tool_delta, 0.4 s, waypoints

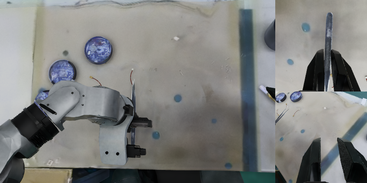R 167 561 83, -65 56 51, 71 22 66, 21. L -91 664 27, 16 98 -12, -98 17 5, 8. Camera 713, -12 98 14, 99 12 0

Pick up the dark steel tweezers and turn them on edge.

R494479521510500503499 L497496497515490482492
